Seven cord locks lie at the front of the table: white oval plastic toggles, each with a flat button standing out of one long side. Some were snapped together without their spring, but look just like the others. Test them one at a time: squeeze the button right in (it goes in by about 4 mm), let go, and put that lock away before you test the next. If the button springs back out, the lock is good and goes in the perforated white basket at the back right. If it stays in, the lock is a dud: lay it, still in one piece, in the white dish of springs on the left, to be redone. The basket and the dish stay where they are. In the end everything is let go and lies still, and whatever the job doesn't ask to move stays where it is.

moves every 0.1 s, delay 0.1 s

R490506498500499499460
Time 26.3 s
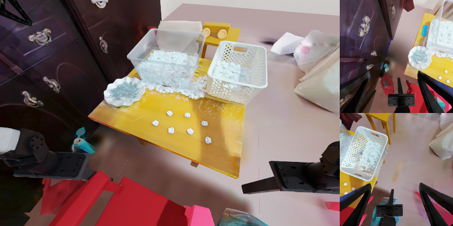C554 R616530337504588548600498494098 L392530351502587550600501494098

R479512495499498499460
R468518492497493496468
R466516490497491494488
R474512492498492493493
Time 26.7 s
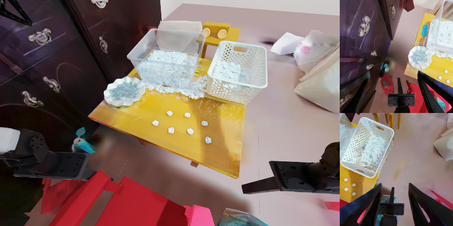C554 R608536335502590545600497502052 L392530351502587550600501494098

R475514492497492493500
R474516493496490492500
R476515493496491493500
R476515492496490493500
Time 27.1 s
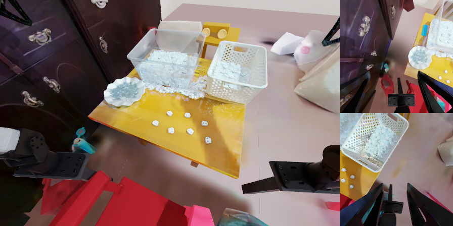C554 R596542333501592539598491517048 L392530351502587550600501494098

R475517492496490492500
R476516492496490493500
R475518493496490493500
R474519494495489493500
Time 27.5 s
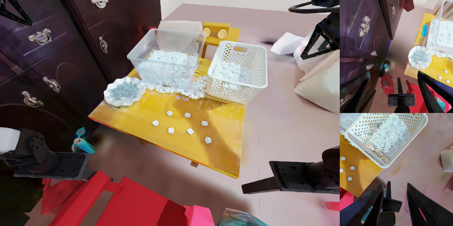C554 R587547330501594535594487533048 L392530351502587550600501494098

R477519495495490493500
R475521494494489494500
R474522494495488494500
R475519494495489495500
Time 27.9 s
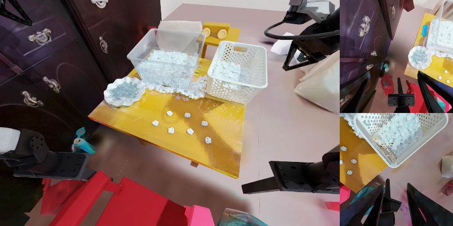C554 R577554328502596529587484547048 L392530351502587550600501494098

R473521494495488495500
R472522494494487495500
R475521493495488495500
R474522493494487495500
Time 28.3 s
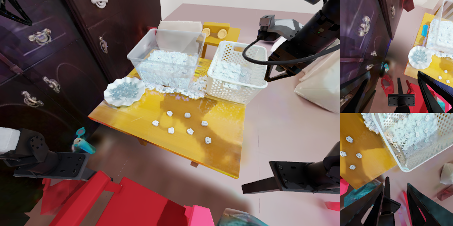C554 R567560326502597524578484560048 L392530351502587550600501494098

R472523492494485495500
R474521493494486496500
R473524492493485496500
R472525491493484497500
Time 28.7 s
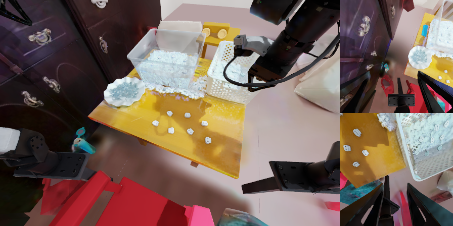C554 R558567324503598518568485572048 L392530351502587550600501494098

R474522491494484497500
R472525490493483498500
R471526490492482498500
R474524490493484498500
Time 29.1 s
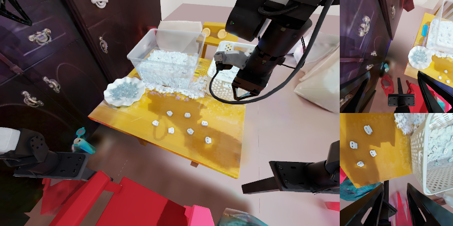C554 R549574322503599513555487582048 L392530351502587550600501494098

R473526490492483498500
R471525490493482499500
R474522492493483499500
R475521493494484500500
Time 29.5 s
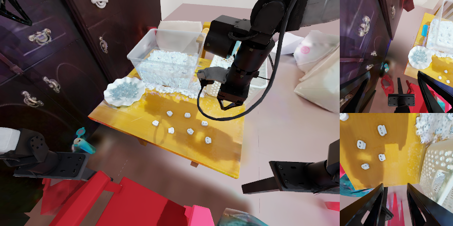C554 R540584320503600507541492591048 L392530351502587550600501494098

R477518495495487502500
R479516495496488502500
R481514495496489501500
R487509496497492501500
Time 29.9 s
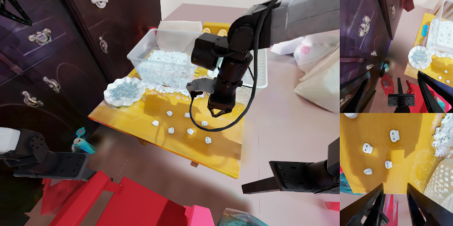C554 R534591318502600503530497595048 L392530351502587550600501494098

R490507497498494501500
R492506498498496501500
R494508497498497500500
R495510495498497499500
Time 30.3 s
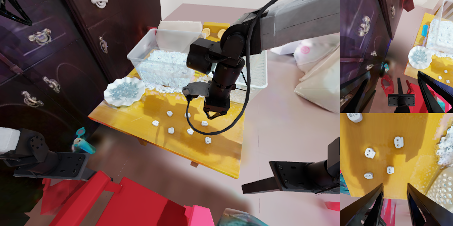C554 R531593319500600502526498597048 L392530351502587550600501494098

R497511495498498499500
R498511494497498498500
R500512493497498497500
R502510493497498497500
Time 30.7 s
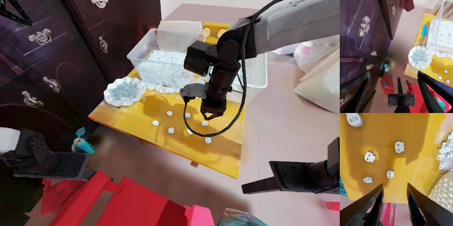C554 R529595319499600503525497597048 L392530351502587550600501494098

R502507493497498498500
R504505493497499498500
R504505493497499497500
R505504493497499497500
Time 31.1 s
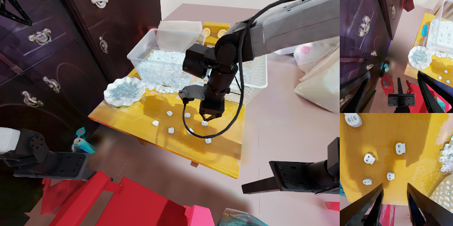C554 R529596319499600503524497597048 L392530351502587550600501494098

R504504493497499497500
R504504493497499497500
R504504493497499497500
R505504493497499497500
R504504493497499497500
R505503494497499497500
R505504494497499497500
R505503494497499497500
R505503494497499497500
R505503494497499497500
R505503494497499497500
R505503494497499497500
R504503495497499498500
R503501496
R502500497
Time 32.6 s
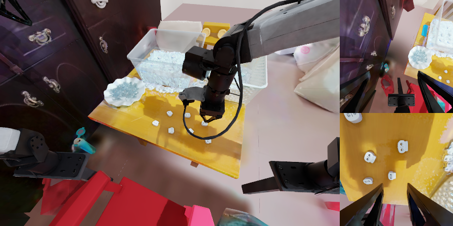C554 R529597318501600501523499597048 L392530351502587550600501494098

R502500498
R502500499
R502500499
R502500499
R502500499
R502503498
R501505496
R501507496500501499500
R498507497
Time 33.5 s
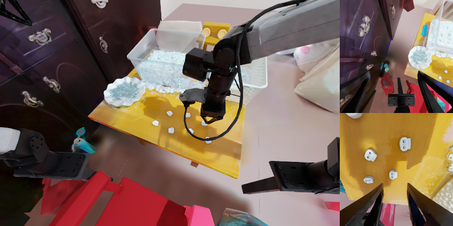C554 R530598317502600499523500597048 L392530351502587550600501494098

R496508498
R496508499501503501500
R497509501501503501500
R496509502502503502500
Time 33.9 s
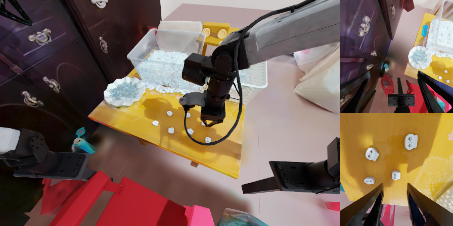C554 R530600315503600499522501598048 L392530351502587550600501494098

R496508503502502502500
R496508503502502502500
R495508503502502502500
R496507503
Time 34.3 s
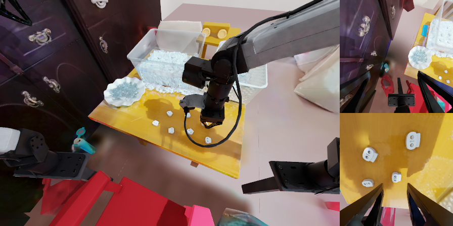C554 R530603315503600499523501597048 L392530351502587550600501494098

R496508503
R496509503
R496508503
R496508503
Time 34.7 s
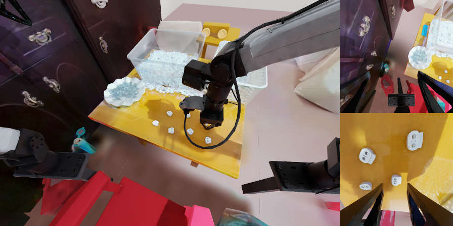C554 R530605315503600499523500597048 L392530351502587550600501494098

R496508503
R496507503
R497508503
R496508503
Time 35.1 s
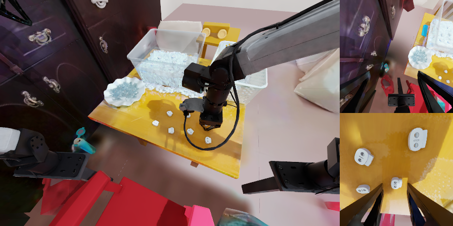C554 R530607315503600499523500597048 L392530351502587550600501494098

R496508503
R500500500500500500500
R500500500
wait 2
R499500501500500500461
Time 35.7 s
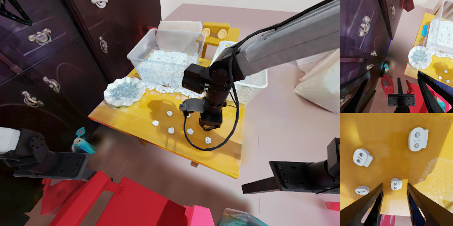C554 R530607315502600499523500597048 L392530351502587550600501494098

R499500501500500500461
R499500500500500500479
R499500500500500501495
R499500500500500501495
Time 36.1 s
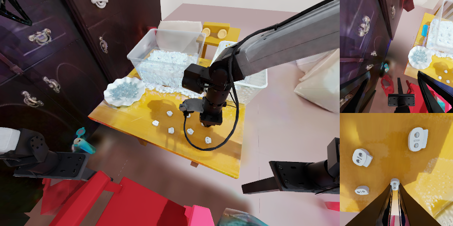C554 R530608315503600499523500597015 L392530351502587550600501494098

R499500500500500500495
R499500500500500500504
hold
R499500500500500501518
R499500500500500500518
R499500501501500501513
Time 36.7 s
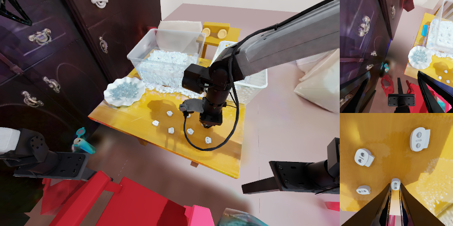C554 R530607314502600498522502597025 L392530351502587550600501494098

R500500505
R500501505
R500500505
R500501505
R500501505
R500500505
R500501505
R500501505
R500501505
R500500505
R500500505
R500500505502501500478
R499500505502501500478
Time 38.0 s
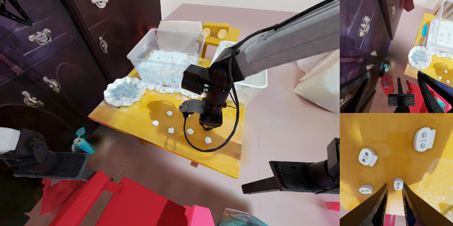C554 R530607313502600497522502598027 L392530351502587550600501494098

R500501505502501500487
R500500505502501500495
R500500505502501500495
R499500505502501501495
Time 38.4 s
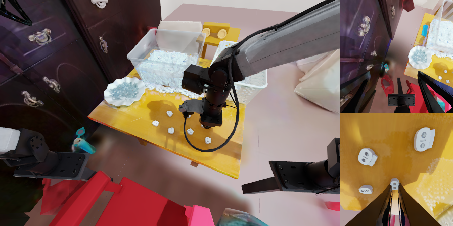C554 R530607313502600497522502598015 L392530351502587550600501494098

R495488508503501501505
R490476510503502502500
R472464520507504508500
R457455528510506513500
R454461530510507515500
R456470527509507513500
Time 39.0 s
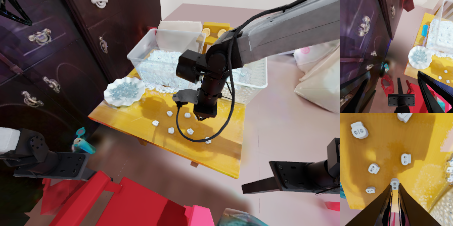C554 R521598319494600503524499597015 L392530351502587550600501494098

R460480524507507512500
R469487519506506509500
R466486521507506511500
R460483524508506513500
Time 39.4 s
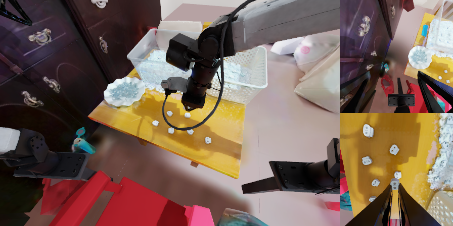C554 R512593324486599508528496596015 L392530351502587550600501494098

R452481529509507515500
R459483525508506513500
R459484526508506514500
R458484527508506515500
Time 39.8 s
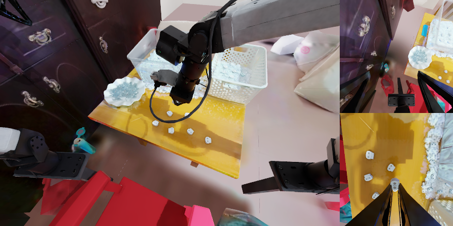C554 R501590330477596513532495595015 L392530351502587550600501494098

R451482530509507517500
R458483526508506515500
R456483527508506515500
R454483528508506516500
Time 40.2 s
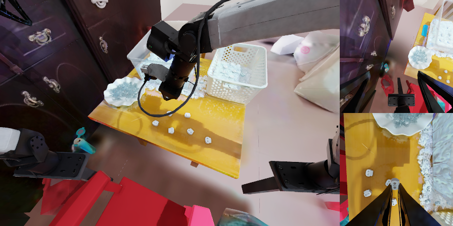C554 R491589335469593518536494593015 L392530351502587550600501494098

R449483532509507518500
R458484526508506516500
R457485526508506516500
R454483528508506517500
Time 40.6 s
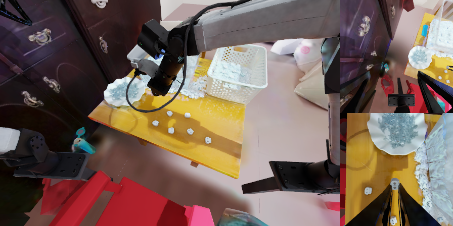C554 R481589341460589523540494591015 L392530351502587550600501494098

R447483533509506520500
R456484528508506517500
R457487527508506517500
R455487528508506518500
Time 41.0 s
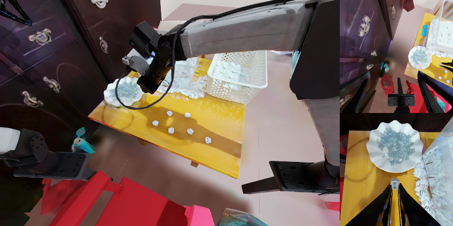C554 R469590347452583528543495590015 L392530351502587550600501494098

R449487532509506520500
R458487527508505518500
R463491525507505517500
R466491523507505516500
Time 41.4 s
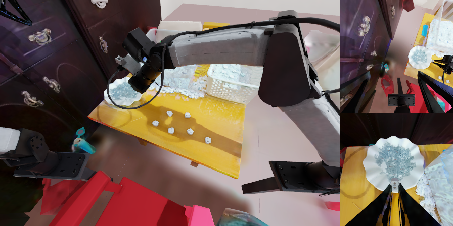C554 R459593353444577533546496589015 L392530351502587550600501494098

R465490524508505517500
R468490521507505516500
R475488517506504513500
R479486515506504512500
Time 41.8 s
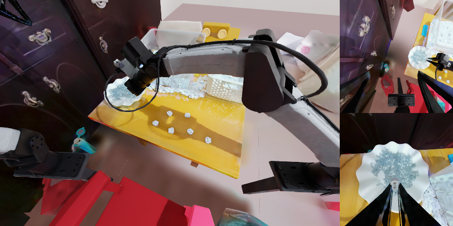C554 R452598357440571535548497588015 L392530351502587550600501494098

R483485514506504511500
R485486513505504510500
R485488512505503509500
R486490512505503509500
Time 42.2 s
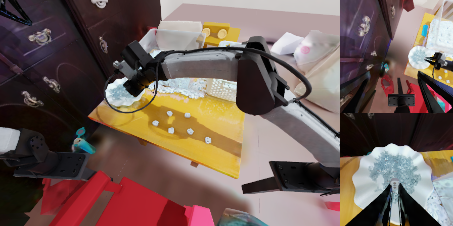C554 R450599358438569537549498587015 L392530351502587550600501494098

R487491511505503508500
R487490511505503508500
R488487511505503508500
R488484511505503508500
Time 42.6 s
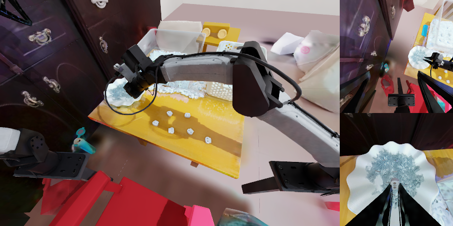C554 R449602359438569537549498587015 L392530351502587550600501494098

R489481510505503509500
R489480510505503509500
R489481510504503508500
R491482509504503507500
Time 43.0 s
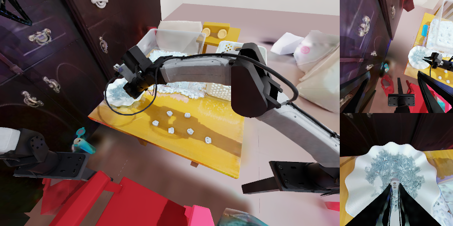C554 R448602359437568537549498587015 L392530351502587550600501494098

R491483509504503507500
R492485508504503507500
R492484508504503507500
R492484508504503507500
R493485508503503506500
R493485508503503506500
R493485508503503506500
R492485508503503506500
R492485508504503506500
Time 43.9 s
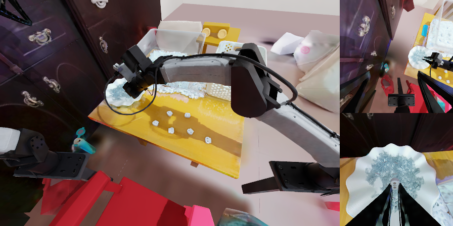C554 R448602359436567538549498587015 L392530351502587550600501494098

R493486507503503506500
R494489506503502505500
R494489506503502505500
R494489506503502505500
R494489506503502505500
R494489506503502505500
R494489506503502505500
R494489506503502505500
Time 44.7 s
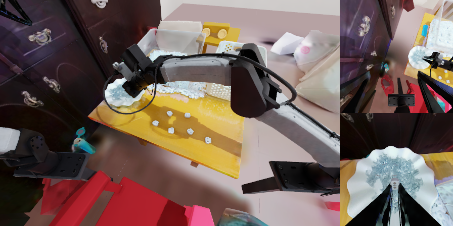C554 R447601360436567539550498587015 L392530351502587550600501494098

R495490505503502504500
R496493504502501503500
R498495502
R498496501
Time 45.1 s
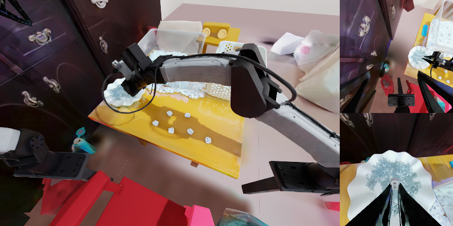C554 R446599361435564541551498586015 L392530351502587550600501494098

R499497501
R499497501
R499497501500500501515
R499498501500500501515
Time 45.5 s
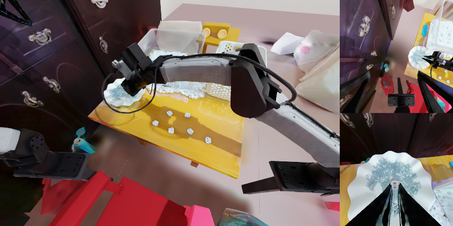C554 R446599361435564541551498586017 L392530351502587550600501494098

R499497501501500501511
R499497501
R499498501
hold
